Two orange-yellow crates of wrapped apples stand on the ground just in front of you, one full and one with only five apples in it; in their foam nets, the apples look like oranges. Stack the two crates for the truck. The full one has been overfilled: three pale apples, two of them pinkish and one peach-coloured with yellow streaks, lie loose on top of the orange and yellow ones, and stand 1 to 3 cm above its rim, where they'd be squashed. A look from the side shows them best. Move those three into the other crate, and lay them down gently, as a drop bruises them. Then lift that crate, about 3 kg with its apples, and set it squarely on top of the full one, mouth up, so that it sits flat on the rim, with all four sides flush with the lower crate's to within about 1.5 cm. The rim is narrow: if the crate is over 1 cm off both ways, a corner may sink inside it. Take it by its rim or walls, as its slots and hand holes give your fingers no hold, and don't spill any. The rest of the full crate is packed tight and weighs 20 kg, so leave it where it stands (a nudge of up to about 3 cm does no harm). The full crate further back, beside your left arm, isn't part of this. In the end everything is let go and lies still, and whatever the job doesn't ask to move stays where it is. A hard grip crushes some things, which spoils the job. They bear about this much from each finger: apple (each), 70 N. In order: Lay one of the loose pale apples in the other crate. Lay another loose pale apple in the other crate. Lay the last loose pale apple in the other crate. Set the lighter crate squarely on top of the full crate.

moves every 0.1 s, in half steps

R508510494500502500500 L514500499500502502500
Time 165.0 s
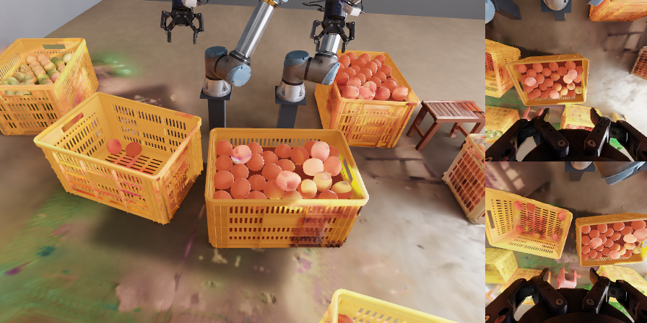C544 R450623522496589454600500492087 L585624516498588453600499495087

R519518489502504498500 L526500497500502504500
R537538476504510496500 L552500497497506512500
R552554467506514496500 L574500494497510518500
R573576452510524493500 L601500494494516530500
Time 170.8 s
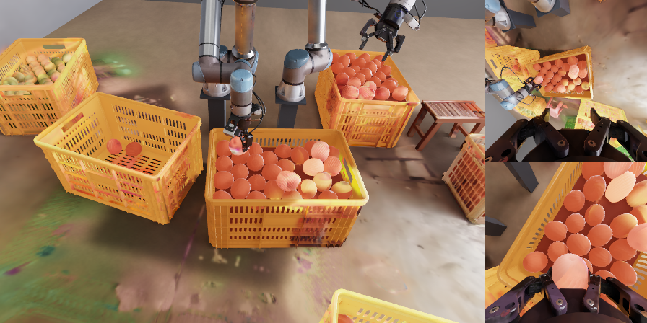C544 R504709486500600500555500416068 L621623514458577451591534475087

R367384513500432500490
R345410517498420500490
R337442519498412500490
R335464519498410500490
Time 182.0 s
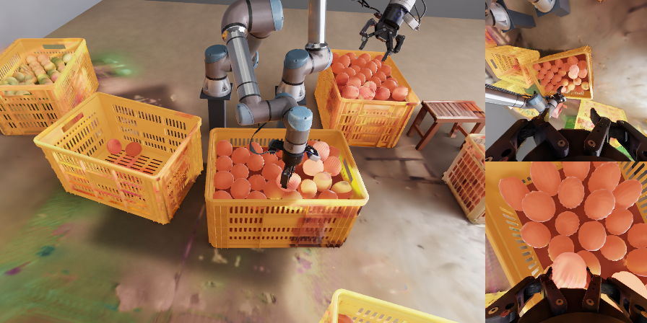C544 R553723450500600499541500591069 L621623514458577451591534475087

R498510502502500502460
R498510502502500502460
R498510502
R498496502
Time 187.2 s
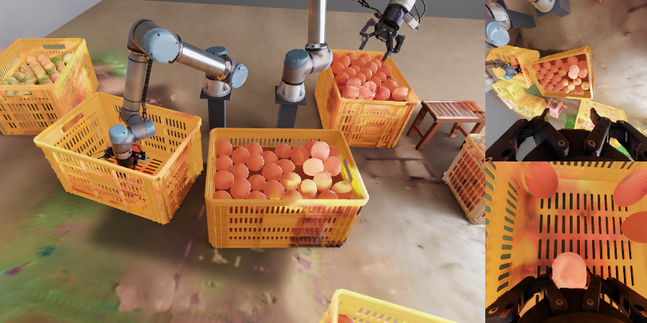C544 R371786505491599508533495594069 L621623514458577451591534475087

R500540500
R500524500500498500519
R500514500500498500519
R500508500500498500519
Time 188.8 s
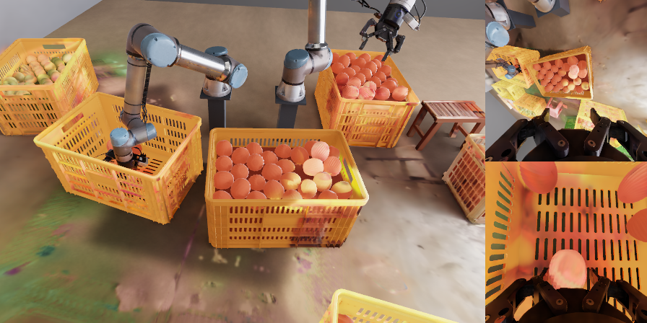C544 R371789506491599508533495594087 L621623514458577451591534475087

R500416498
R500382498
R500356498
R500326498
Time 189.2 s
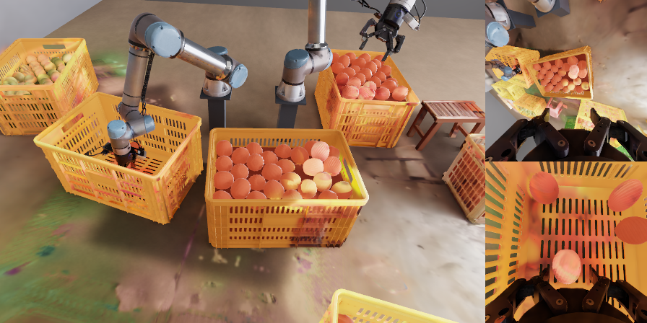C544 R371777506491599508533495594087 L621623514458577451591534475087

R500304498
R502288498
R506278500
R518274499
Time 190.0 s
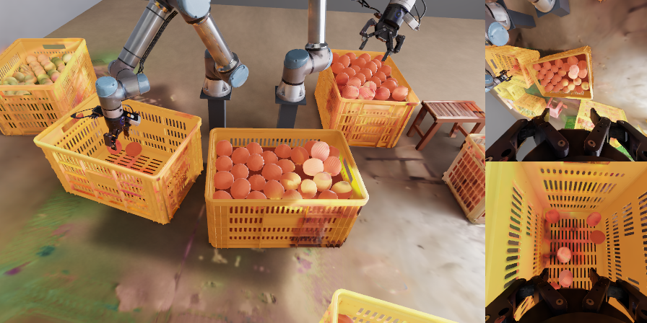C544 R376726505492599508534495594087 L621623514458577451591534475087

R622310497498522500500
R652338496498528500500
R674360498498532500500
R694390497496536500500
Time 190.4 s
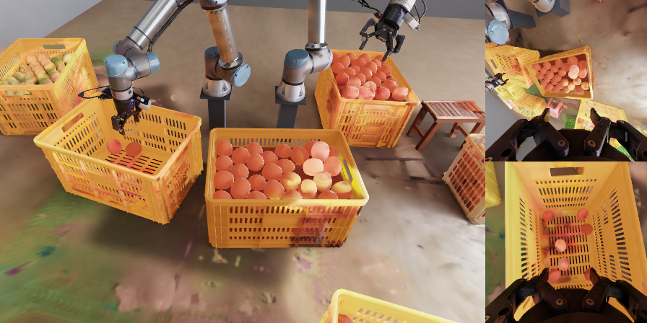C544 R393706505493599508544496590087 L621623514458577451591534475087

R709414496496540500500
R717440496496542500500
R723460496496544500500
R727476497496546500500
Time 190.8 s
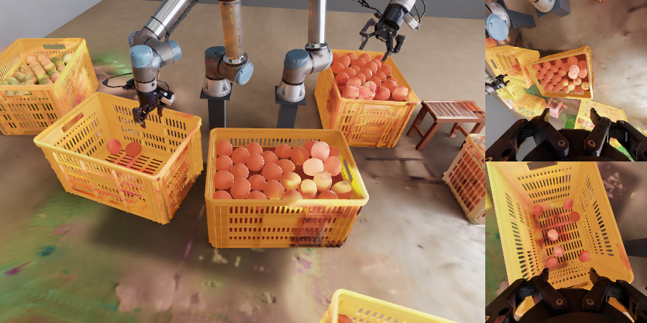C544 R415698504494600508557497582087 L621623514458577451591534475087

R729486497496548500500
R729492497496550500500
R729496497496552500500
R729498497496554500500
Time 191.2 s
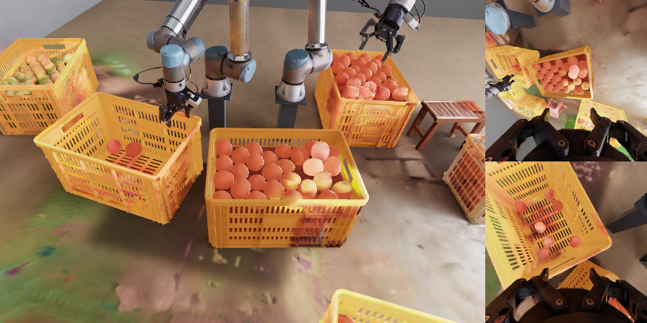C544 R445696503496600507574499567087 L621623514458577451591534475087

R731498497496554500500
R731498497496554500500
R731498497496554500500
R731498497494554500500
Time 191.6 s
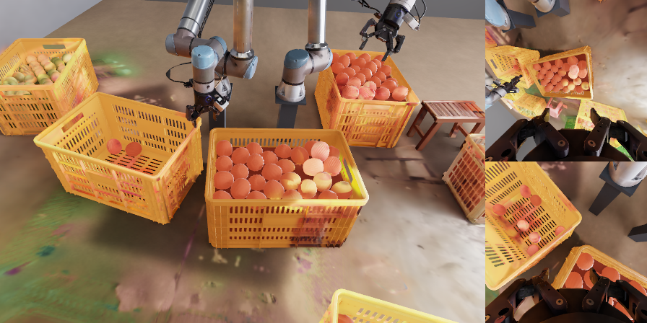C544 R473697502497600506587499548087 L621623514458577451591534475087

R730498499494554500500
R729498497494554500500
R729498495494554500500
R729498495496554500500
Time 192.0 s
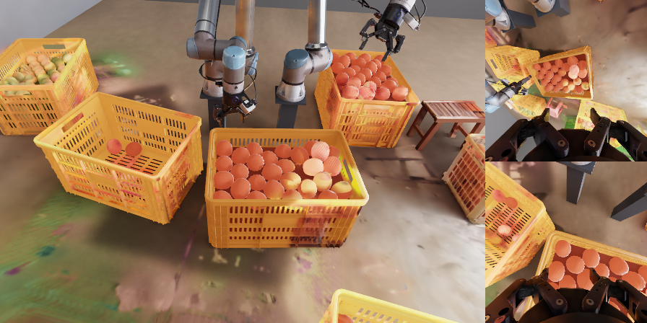C544 R497697501498600505595500530087 L621623514458577451591534475087

R731498495496552500500
R731498495496550500500
R731498497496548500500
R731498497496546500500
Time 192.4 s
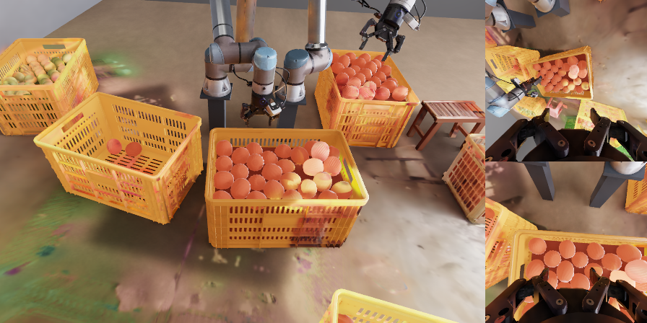C544 R528696500499600503600501506087 L621623514458577451591534475087

R731498497496544500500
R731500497496542500500
R731500497496540500500
R729506497496536500500
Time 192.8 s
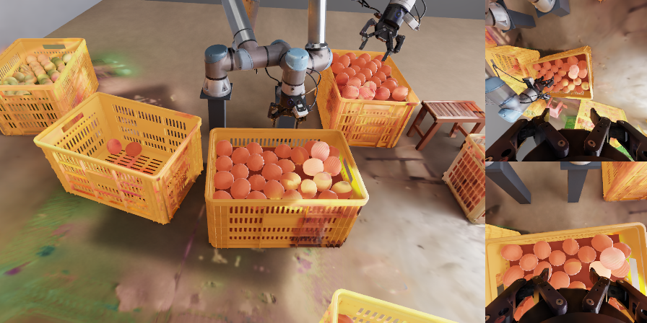C544 R555696499500600501599501488087 L621623514458577451591534475087

R727512497496532500500
R710526498498526500500
R694538499498520500500
R658554499500512500500
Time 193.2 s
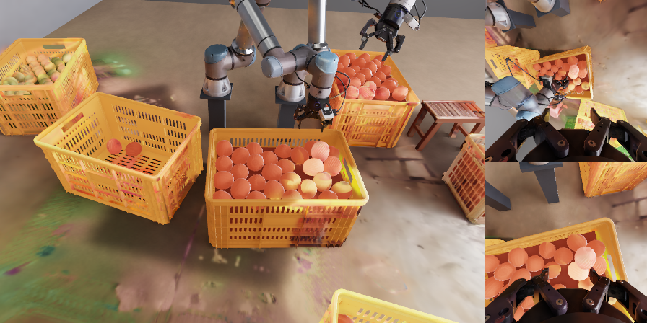C544 R578698499500600500597500478087 L621623514458577451591534475087

R628566499500508500500
R588566499
R558560499
R534544500
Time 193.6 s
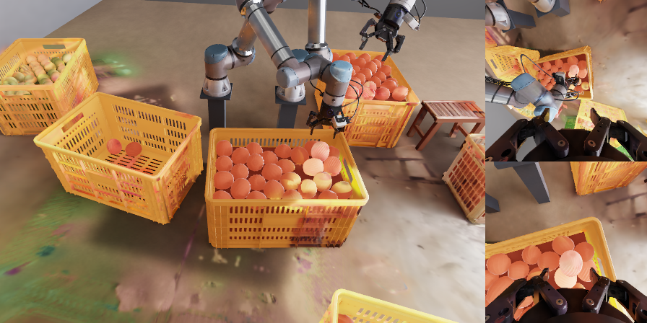C544 R592706499500600500597500474087 L621623514458577451591534475087

R518528501
R510514501
R504506500
hold
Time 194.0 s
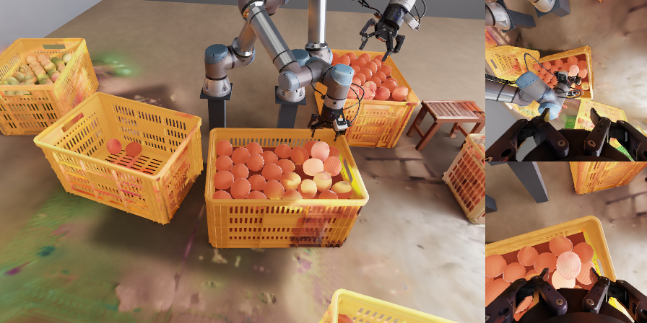C544 R594710499500600500597500474087 L621623514458577451591534475087

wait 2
R502516498
R500532496
R500556494
R498578494
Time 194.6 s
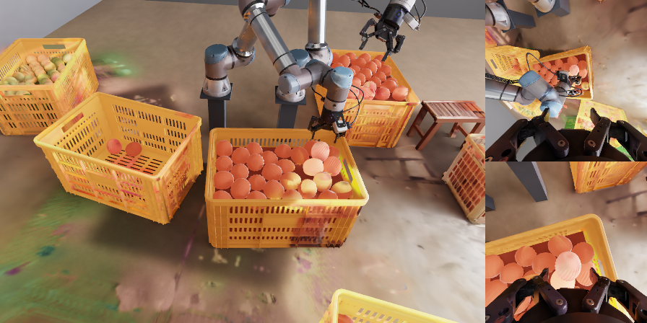C544 R594712498500600500597500474087 L621623514458577451591534475087

R498588494
R498594496
R496582498
R496568498
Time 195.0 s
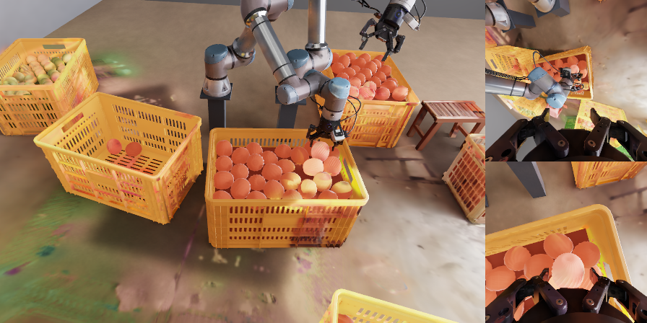C544 R595723498500600500597500474087 L621623514458577451591534475087

R496546500500500500460
R498530500500500500460
R498518500500498500460
R498510500
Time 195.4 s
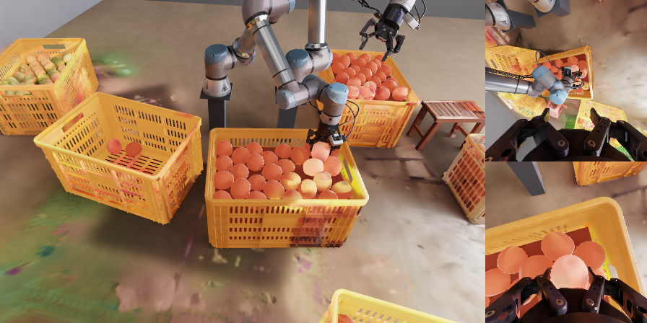C544 R594728497500600500597500474074 L621623514458577451591534475087

R500504500500500500460
R498504500500500500460
R498502502500500500460
R498502502500500500460
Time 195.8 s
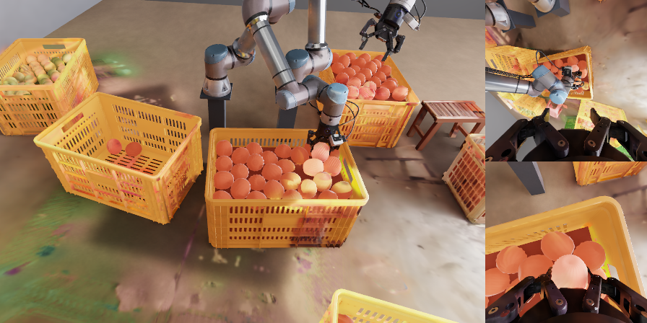C544 R594728497500600500597500475069 L621623514458577451591534475087

R498502502500500500460
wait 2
R498488502
R498472502
R498446502
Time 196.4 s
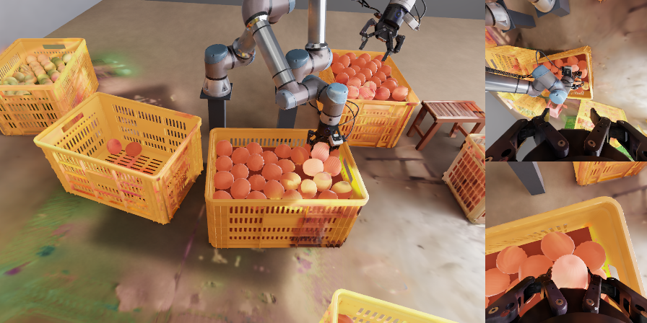C544 R594727498500600500597500475069 L621623514458577451591534475087

R498420500
R490386499
R482362499
R446348501500496500490
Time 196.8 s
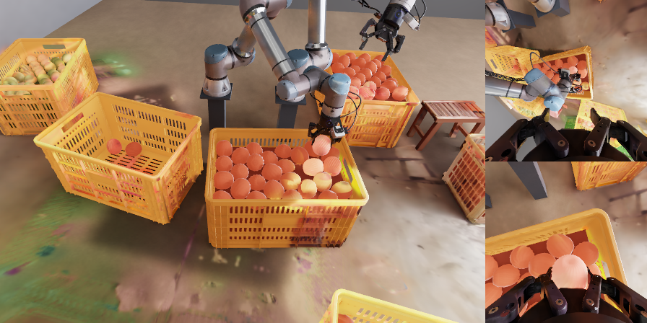C544 R594718498500600500597500475069 L621623514458577451591534475087

R412340503500494500490
R363366508500486500490
R325394512502480500490
R297432515502472500490
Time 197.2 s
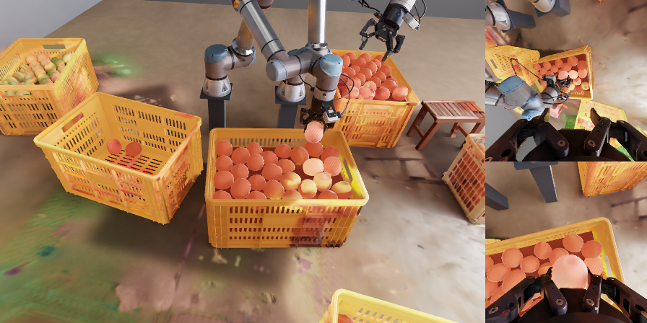C544 R582701498500600500598500478069 L621623514458577451591534475087

R281458518504468500490
R273478519504462498490
R269488519504458498490
R267494519504454498490
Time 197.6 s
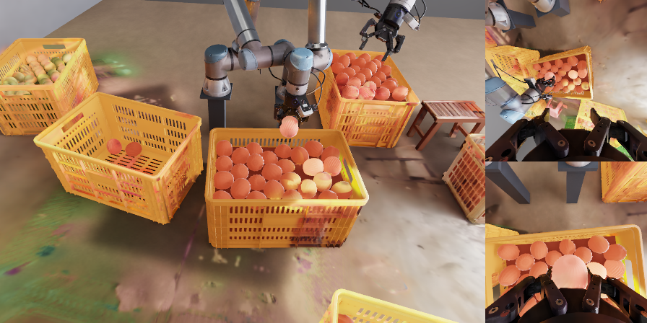C544 R552696500500600502600500495069 L621623514458577451591534475087

R265496519504452498490
R265498519504448500490
R265498519504448500490
R264498521504444500490
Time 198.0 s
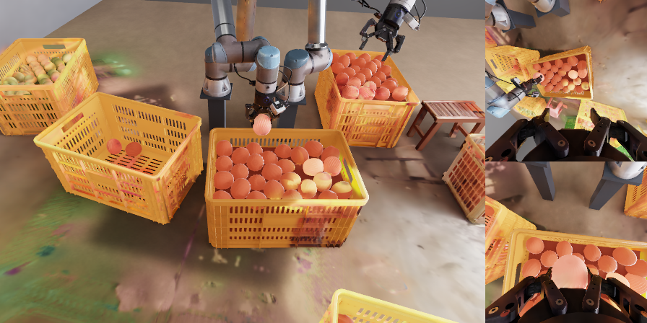C544 R528696502500600504599500513069 L621623514458577451591534475087

R264498521504444500490
R264498521504442500490
R264498521504442498490
R264498521506440498490
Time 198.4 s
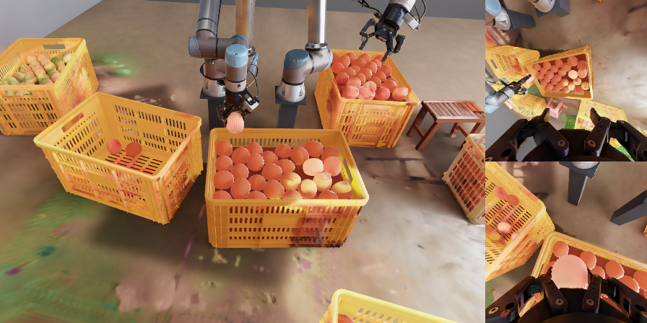C544 R496696504499600505592499539069 L621623514458577451591534475087

R264498523506440498490
R264500523506440500490
R264500523506442500490
R264500523506442500490
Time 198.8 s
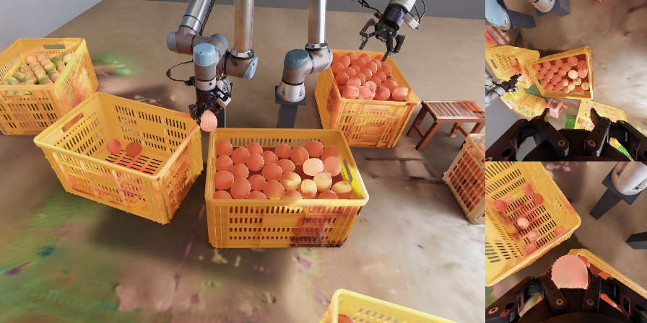C544 R471696506498600507582498558069 L621623514458577451591534475087

R264498521504444500490
R264498521504444500490
R263498519504446500490
R263498519504448500490
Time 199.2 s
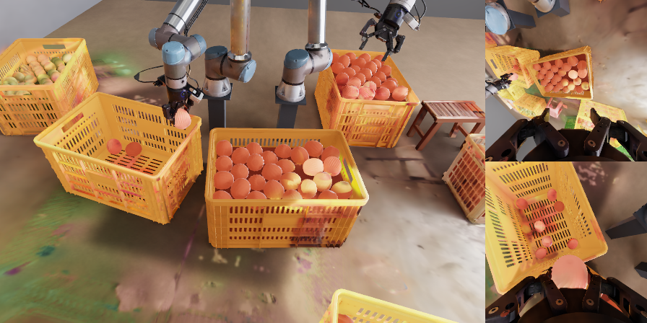C544 R443696508496600508566497575069 L621623514458577451591534475087

R262498521504450500490
R262498521504454500490
R262498521504456500490
R262502521504460500490
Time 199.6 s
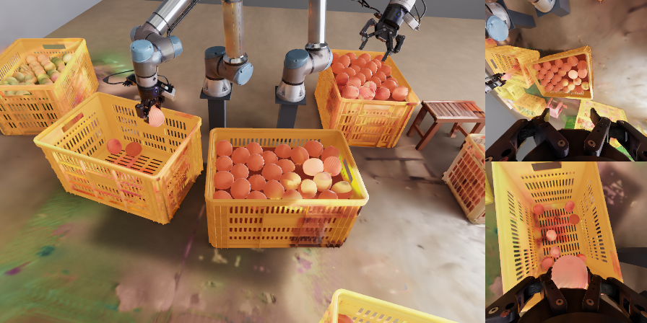C544 R411696510494599509547495588069 L621623514458577451591534475087

R262504521504464500490
R262518521504472500490 L488504493500500498500
R265530519502478500490 L477508487502498498500
R273556519502486500490 L453518473504498494500
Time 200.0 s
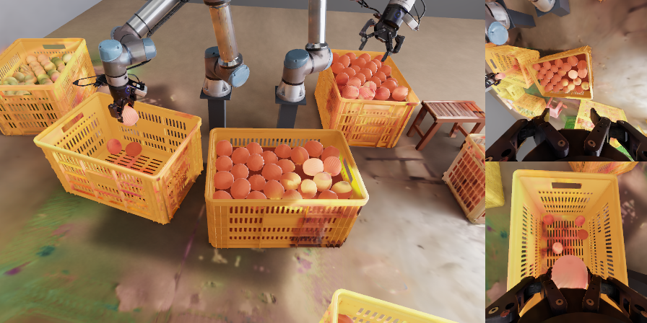C544 R383698512493599509535494593069 L620624513459577452591533475087

R281578520500492500490 L432526464508500492500
R299610519 L409536451513500487500
R315636518 L391544442515500485500
R345664513 L379548435519500481500
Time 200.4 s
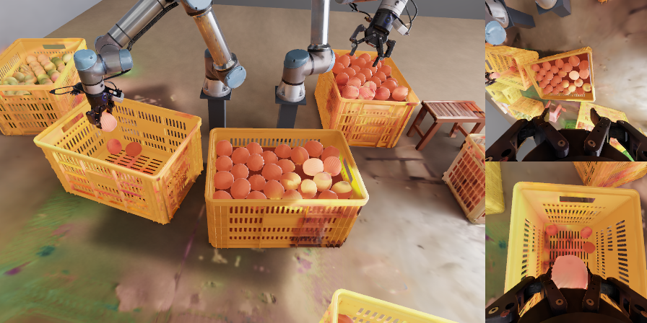C544 R358710514493599509533494594069 L610628508462581455592530477087

R369686513 L374552431521498479500
R401704511 L370552429523498475500
R427718508 L368552429524498473500
R452726505 L368554427526498473500
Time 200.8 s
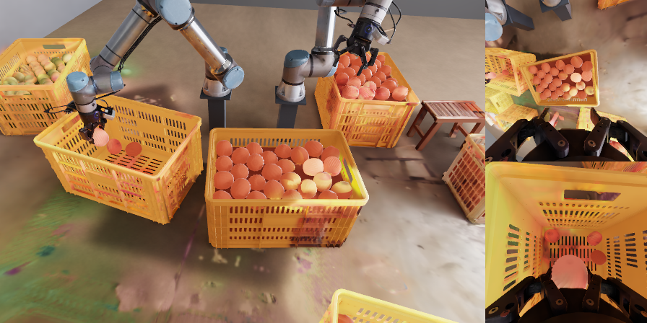C544 R345733514493599509533494594069 L595634500471588463595523480087

R472730504 L368554427526498471500
R484728503 L368552427526498471500
R492724504 L366552426528500471500
R496706504 L366552426526500473500
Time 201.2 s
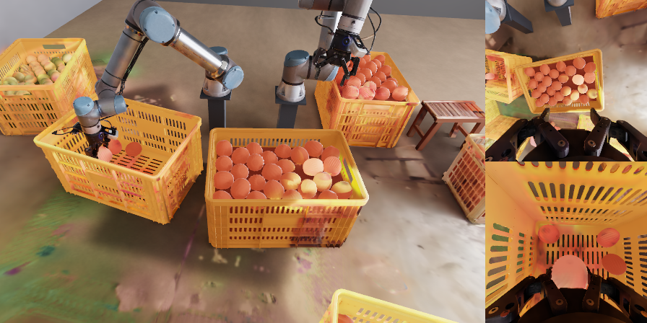C544 R342761515493599509533494594069 L580641491482595474598514483087

R498688504 L366552426526500473500
R500660502 L366552428523500475500
R500638502 L366552428523498477500
R500606502 L376548433519498481500
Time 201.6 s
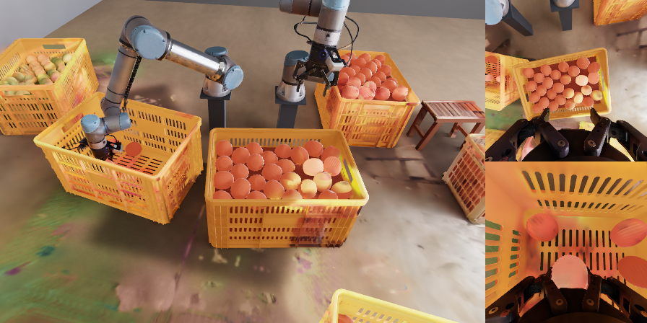C544 R343781515493599509533494594069 L564647482491598484599506485087

R500582502 L385544440517500483500
R498556502 L407536451513500487500
R498536502 L426528460509500490500
R498520500500500500519 L451520473504500494500
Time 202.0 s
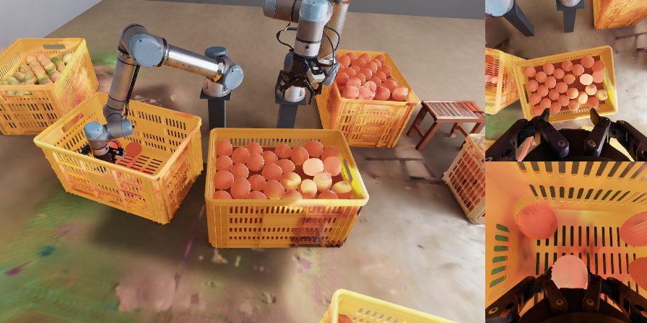C544 R343789515493599509533494594069 L553651476497599489599501485087

R498510500500500500519 L469512484
R498504500500500500519 L482506491
R498502502500500500519 L490504495
R498500502500500500518 L494502498
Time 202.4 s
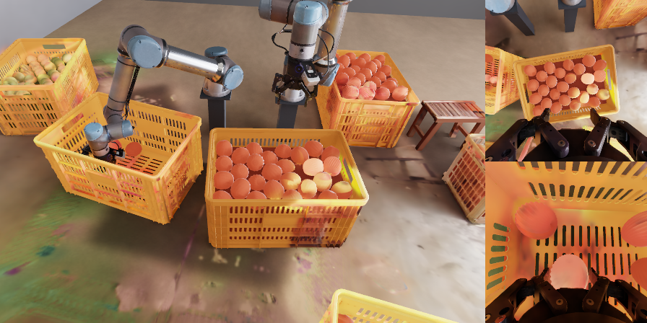C544 R343790515493599509533494594086 L550653474498599490599500485087

hold
hold
hold
hold
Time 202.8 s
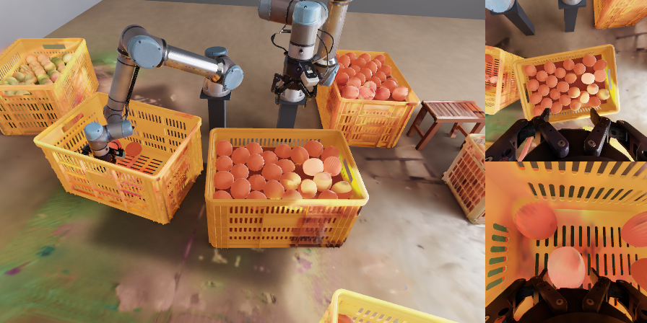C544 R342790515493599509533494594088 L549653474498599490599500485087

hold
hold
hold
hold
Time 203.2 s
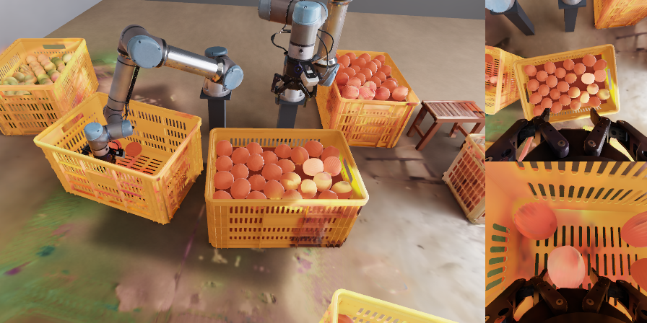C544 R342790515493599509533494594088 L549653474498599490599500485087

hold
hold
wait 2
R500486498
R500472498
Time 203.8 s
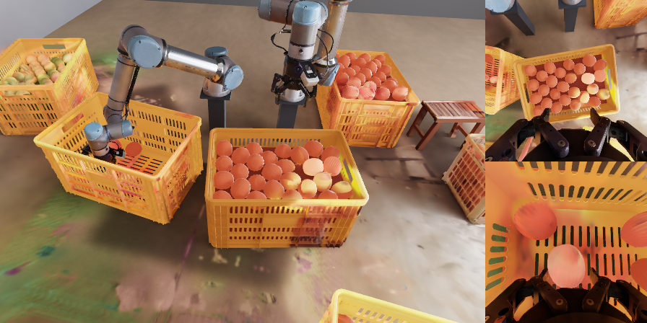C544 R342790515493599509533494594088 L549653474498599490599500485087

R500444498
R500422500
R502390500
R502364500
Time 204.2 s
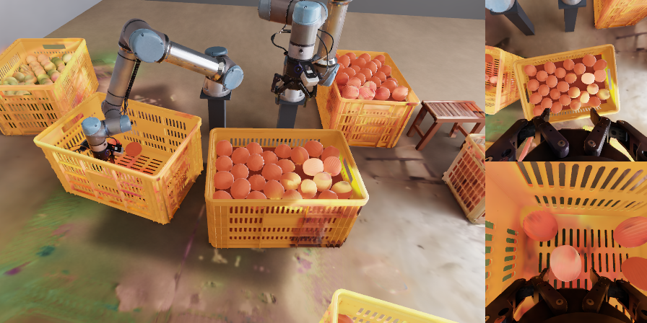C544 R342783515493599509533494594088 L549653474498599490599500485087

R502334500 L488504503
R502312500 L476508505
R502296500498512500500 L449516511502502500500
R502286500496526500500 L427522514
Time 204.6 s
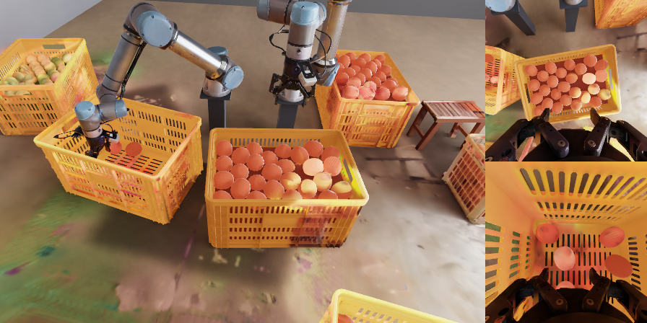C544 R342760515493599509534494594088 L546653474498599490599500485087

R502292500494546500500 L397532520504504498500
R502300502490562497500 L374542525504506498500
R500316504488574497500 L346552532504508498500
R496330504486582497500 L326558536504510498500
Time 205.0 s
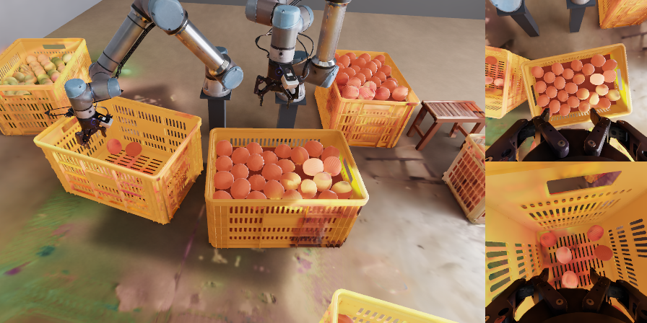C544 R342736515496600507555497584088 L532657477498600491598500483087

R489344509486586497500 L312562540506510498500
R483354513486588497500 L301566543506512498500
R473364521486588497500 L295568545506512498500
R465370526486588497500 L291566545506512498500
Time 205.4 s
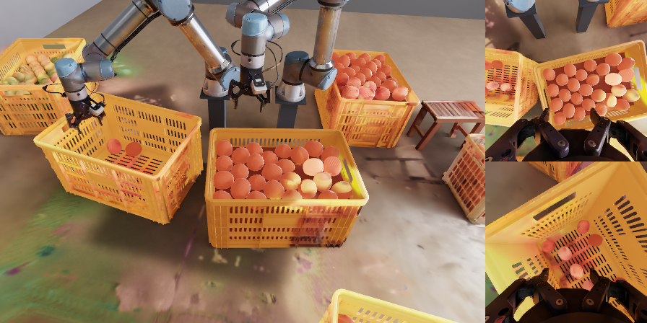C544 R340718516498600502581500559088 L509665482499600494598500478087

R452380535486588499500 L291566545506512498500
R442386543486590499500 L291566545508514498500
R429398552486590499468 L291566547508512498468
R416408561486590497468 L289566546506512498468
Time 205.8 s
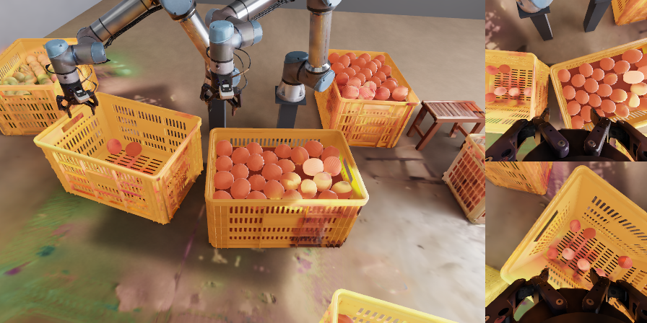C544 R334704521499600497597502525088 L485673487499600497596500473087

R404422571486588497468 L291568547506512498468
R391434580486588497490 L293570545506510498490
R383450586486580497480 L309572542504508498483
R379464591488574497495 L326574538504506498500
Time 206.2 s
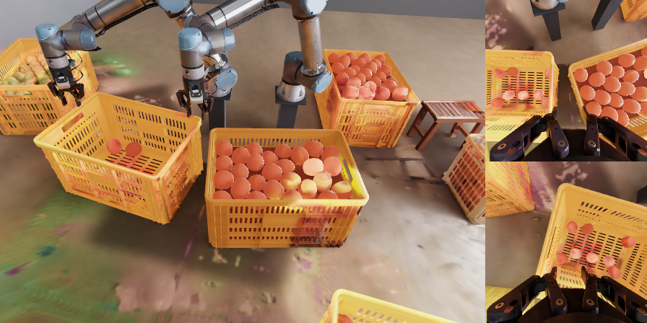C544 R321696530498600492599501489056 L461681492500600499595500469055

R387480586490558497500 L356574532
R395490580494542500500 L380574527
R416496565496526500500 L415568519
R433500552498516500500 L441560513
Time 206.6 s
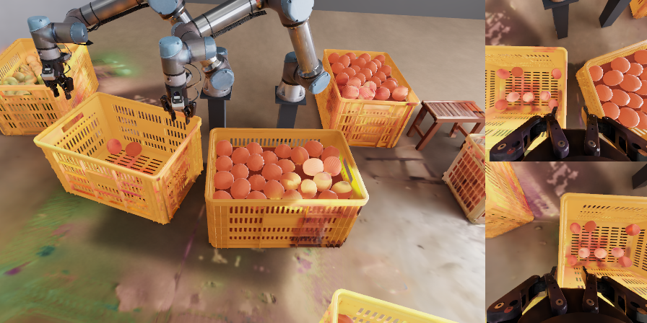C544 R310694539496599489596500471056 L447688495500600500595500468056

R454502536498508500500 L465544508
R473502521 L480528505
R485502511 L488516503
R492504506 L494510504
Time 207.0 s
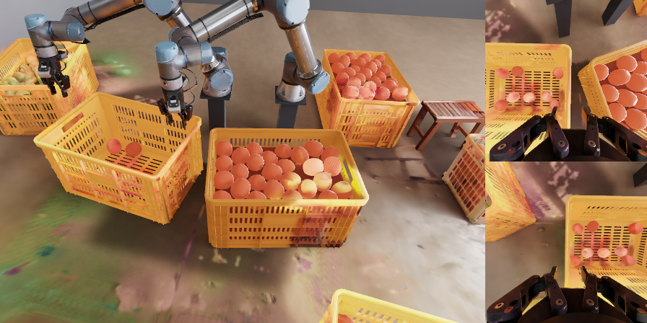C544 R305694543496599489595500467056 L443693495500600500595500468056

R496504502 L496506504
R498504502 L496504502
L498504502
L498504502
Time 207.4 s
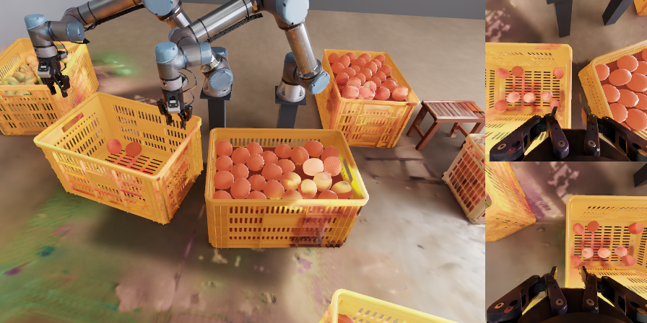C544 R304694543496599488595500467056 L442694496500600500595500468056

hold
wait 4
R500514500 L502514500
R500528500 L502528500
R502554500 L502554498
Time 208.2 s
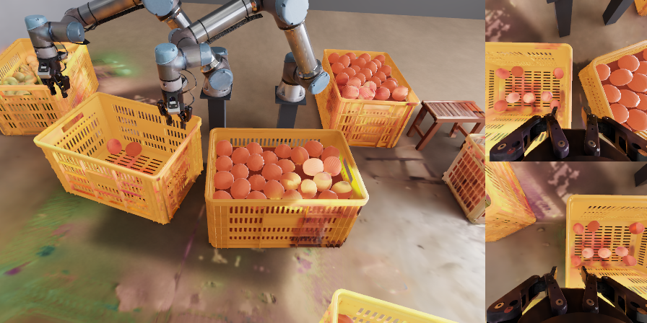C544 R304695543496599488595500467056 L442695496500600500595500468056

R504576500 L502574498
R504600502 L500600498
R504620502 L502620496
R504630502 L502630496
